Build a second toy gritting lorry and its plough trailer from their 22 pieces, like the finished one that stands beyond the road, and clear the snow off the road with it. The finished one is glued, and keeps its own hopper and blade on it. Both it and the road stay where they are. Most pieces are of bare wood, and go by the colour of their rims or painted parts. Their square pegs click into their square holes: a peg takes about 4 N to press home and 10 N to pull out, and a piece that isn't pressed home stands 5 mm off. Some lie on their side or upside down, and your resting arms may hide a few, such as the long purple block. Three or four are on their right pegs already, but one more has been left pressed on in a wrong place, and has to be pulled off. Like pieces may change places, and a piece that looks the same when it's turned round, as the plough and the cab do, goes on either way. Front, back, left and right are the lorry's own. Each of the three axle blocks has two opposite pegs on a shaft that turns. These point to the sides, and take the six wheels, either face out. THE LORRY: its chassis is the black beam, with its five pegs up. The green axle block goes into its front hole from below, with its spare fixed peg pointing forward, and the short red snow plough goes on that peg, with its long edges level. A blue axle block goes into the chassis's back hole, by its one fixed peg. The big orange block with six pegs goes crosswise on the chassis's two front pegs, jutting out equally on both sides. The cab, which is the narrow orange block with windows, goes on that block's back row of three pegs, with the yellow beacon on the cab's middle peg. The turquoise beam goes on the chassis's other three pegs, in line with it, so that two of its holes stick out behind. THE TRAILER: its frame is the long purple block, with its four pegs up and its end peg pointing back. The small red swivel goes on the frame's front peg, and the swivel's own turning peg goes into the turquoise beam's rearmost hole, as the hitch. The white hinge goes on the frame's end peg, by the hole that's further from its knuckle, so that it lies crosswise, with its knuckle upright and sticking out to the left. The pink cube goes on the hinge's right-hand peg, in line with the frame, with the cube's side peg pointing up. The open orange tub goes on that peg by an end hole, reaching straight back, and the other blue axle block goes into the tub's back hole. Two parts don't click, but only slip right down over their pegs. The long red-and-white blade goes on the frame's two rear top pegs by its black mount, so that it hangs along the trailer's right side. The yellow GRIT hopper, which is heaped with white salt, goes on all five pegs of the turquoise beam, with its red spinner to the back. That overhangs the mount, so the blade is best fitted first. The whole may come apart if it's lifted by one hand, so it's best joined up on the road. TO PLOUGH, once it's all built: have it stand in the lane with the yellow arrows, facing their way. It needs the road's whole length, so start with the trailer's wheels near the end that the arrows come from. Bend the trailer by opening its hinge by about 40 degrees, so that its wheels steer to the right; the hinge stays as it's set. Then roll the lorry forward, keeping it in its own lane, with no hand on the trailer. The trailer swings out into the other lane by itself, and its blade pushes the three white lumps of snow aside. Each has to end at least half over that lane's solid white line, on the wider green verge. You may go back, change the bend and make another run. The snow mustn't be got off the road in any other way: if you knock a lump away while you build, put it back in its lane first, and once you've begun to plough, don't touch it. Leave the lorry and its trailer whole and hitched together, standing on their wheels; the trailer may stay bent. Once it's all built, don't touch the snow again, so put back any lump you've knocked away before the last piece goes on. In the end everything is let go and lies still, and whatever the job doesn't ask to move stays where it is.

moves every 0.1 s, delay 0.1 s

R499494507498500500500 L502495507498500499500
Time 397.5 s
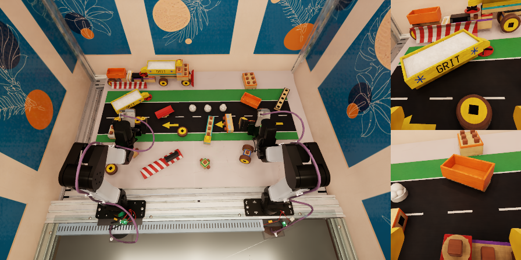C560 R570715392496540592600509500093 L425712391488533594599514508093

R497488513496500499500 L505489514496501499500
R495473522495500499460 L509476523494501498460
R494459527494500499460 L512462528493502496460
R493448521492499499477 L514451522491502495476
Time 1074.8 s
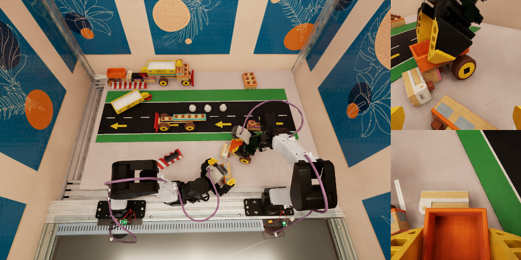C560 R544717356437574522535502594051 L533714327575523562563502422092

R509513486493503499490
R506509491494502499490
R503503496496501499490
R501500498497501500490
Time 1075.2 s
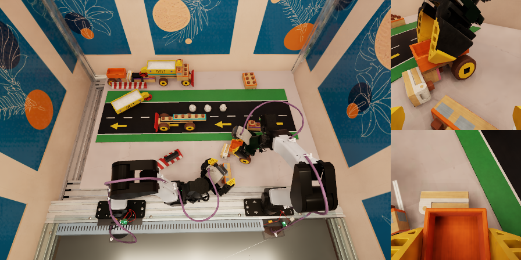C560 R544717356437574523535501594051 L533714327575523562563502422092

R500496500499500501490
R501497500
R501497500
R500497499
R500497499
R500497499
R501497499
R501497500
R500497499
R500497499
R500497499
R500497499
R500497499
R500497500
R500497501
R500497501
R500497501
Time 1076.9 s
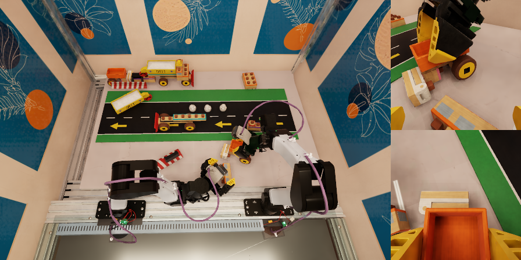C560 R544717356437574523535501594051 L533714327575523562563502422092

R500497501
R500497501
R500497501
R500497501
R499497501
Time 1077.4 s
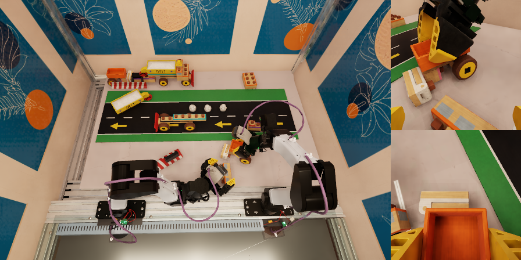C560 R545717355437574522536503593051 L533714327575523562563502422092

R499497501
R499497501
R499497501
R499497502
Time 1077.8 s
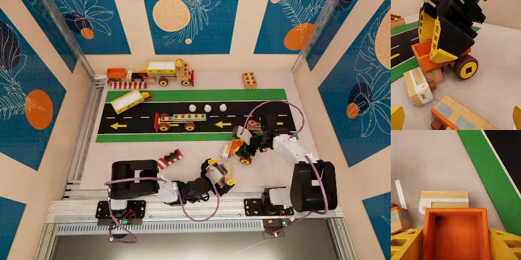C560 R545717355437575522536503593051 L533714327575523562563502422092

R498497502
R498488502
R498479502
R505471506502503501490
R513468508502506501490
R525472510502511501490 L507502503500503501500
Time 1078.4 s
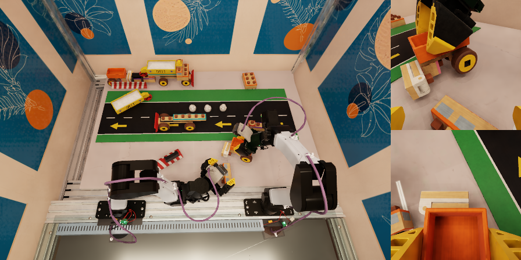C560 R547711357438575523539504592051 L533714327575523562563502422092

R533476511502514501490 L515503507500504502500
R528483508502512501490 L517504507500505502500
R528484507502512500490 L523510514500508505473
R531484507503513500490 L527518519499510508473
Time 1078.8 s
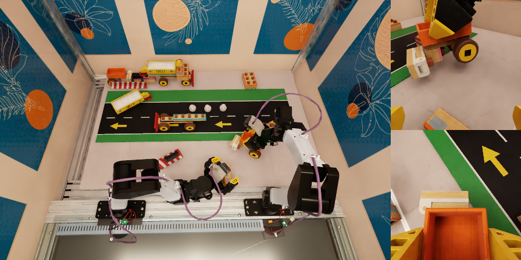C560 R557707361442575532553504585051 L538712328577521560561500421080

R529484507504512500490 L527518518499511509486
R530484506504512500490 L529520519499513510500
R528483505504512500490 L529522520499515510500
R531483505505513499490 L532524524499517511500
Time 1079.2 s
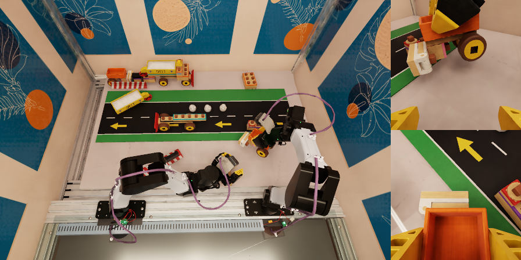C560 R569705363448575540566505575051 L547713336581524553555501416066

R521485503505508499490 L521522516499514510500
R520485501504508499490 L519522516499515509500
R524484501504510499490 L520522519499516508500
R531483500504512499490 L524523528498518508500
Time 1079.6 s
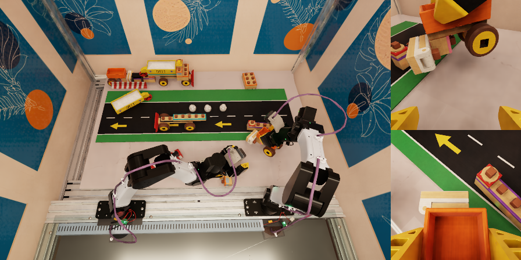C560 R577704364453575546575505566051 L555716344585528544545504411066

R522485500504509499490 L515521523498514508500
R521485499504509498490 L511522522498515507500
R523486497504509498490 L511522522498518507500
R530484496504512498490 L514524529497520506500
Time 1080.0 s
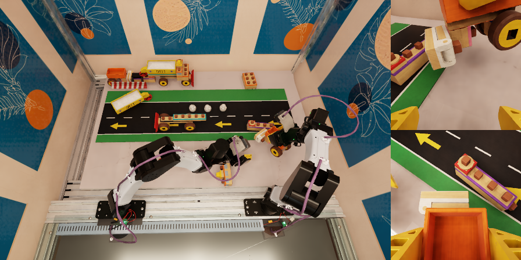C560 R586702363459575552582505557051 L561718354589530534535504406066

R523485498505509498490 L507522524497516506500
R519485497505508498490 L501522524497516505500
R519485496504508498490 L499521522497518504500
R524484494504510498490 L500521529497520503500
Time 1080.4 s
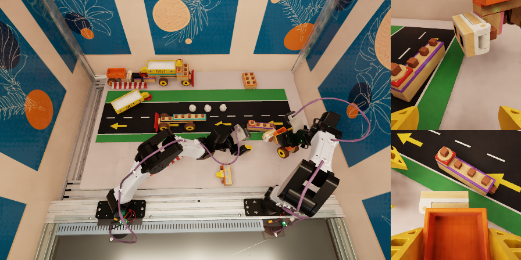C560 R595701361466576556588506546051 L564719366592531524523504403066

R517484496504507497490 L496520522497516503500
R513486496504506498490 L489520523496516502500
R512487495504506498490 L487519521496518501500
R516486494504507497490 L487518525496520500500
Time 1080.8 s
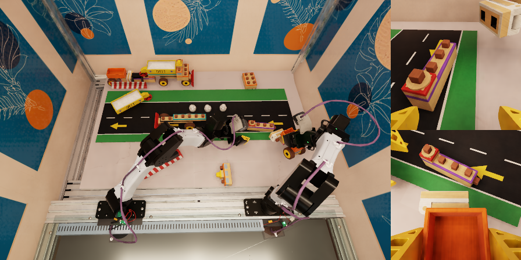C560 R601699360471576559592505538051 L563720377595530513512504401066

R511486497504505497490 L487517517496515501500
R508486499504503497490 L484518514495514501500
R506487498504502497490 L485517508495514501500
R507488498504503497490 L487517508496514500500
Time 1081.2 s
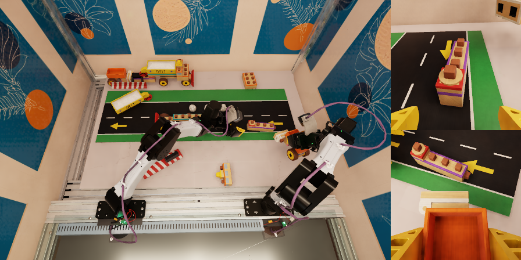C560 R605698358475575561594505533051 L559720387596527503503503400066

R505489498504502497490 L487517505495512501500
R502489499504501497490 L492519504495510501500
R501489500504501497490 L498522502495508501500
R501489500504500497490 L500525499495507502500
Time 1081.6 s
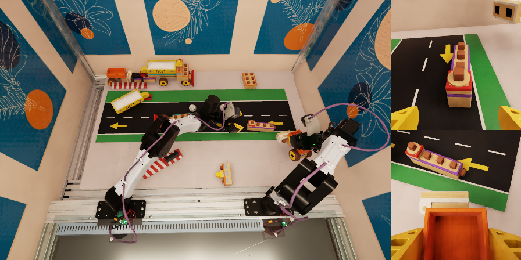C560 R606698358476576561595505531051 L559719390597524497495505400066

R501489500504500497490 L500527497494506503500
R501489501504500497490 L500528495494505504500
R500489501504500497490 L501528494494504504500
R499489501504500497490 L501528492494504505500
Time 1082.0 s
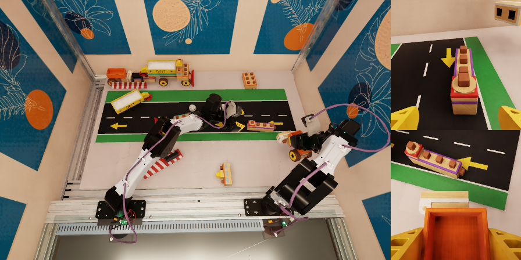C560 R607698357477576561595505530051 L561719391597523495494505400066

R499489501504500497490 L500528493494504505500
R500489501504500497490 L500529493493504505500
R499489501504500497490 L499529492494503505500
R499489501504500497490 L498530491494503505500
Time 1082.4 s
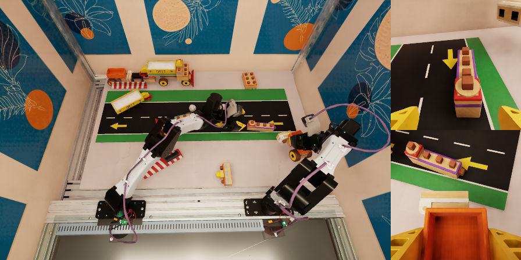C560 R607698357477576561595505530051 L562719392597523495494505400066

R499489501504500497490 L497529491494503505500
R499489501504500497490 L497529491494503505500
R499489501504500497490 L497529491493503505500
R500491501503500498490 L497529491493503505500
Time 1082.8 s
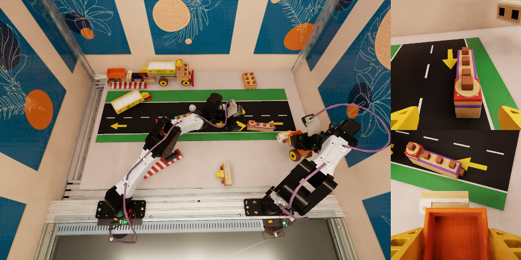C560 R607696357478575562595503530051 L562719392597523495494505400066

R500494502 L497529491494503505500
R500497502 L497530491494503505500
L497529491494503505500
L497529491493503505500
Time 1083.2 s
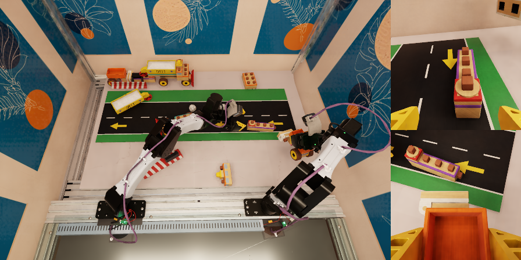C560 R607695357479574563595502530051 L562719392597523495494505400066

L497530491494503505500
L497530491494503505500
L497529491494503505500
L497529491494503505500
L497529491494503505500
L497529491494503505500
L497529491494503505500
L497528491494503504500
